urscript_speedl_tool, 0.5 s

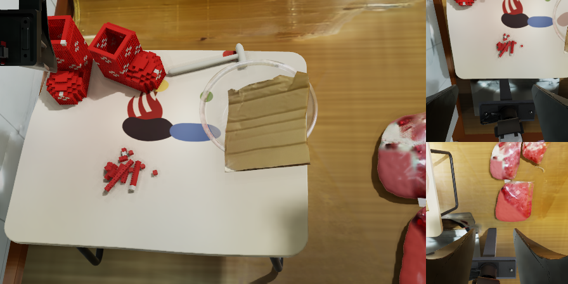R 278 422 294, 2 86 50, 100 3 -8, 45. L -266 410 295, 5 89 45, 100 -1 -9, 87. Camera 727, -11 91 41, 99 12 0

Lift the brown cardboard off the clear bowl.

speedl(in_tool([0.026, -0.032, 0.115, 0.26, 0.05, 0.20]), a=5) # right
rq_move(150) # right
speedl(in_tool([0.000, 0.000, 0.000, 0.00, 0.00, 0.00]), a=5) # left
rq_move(0) # left
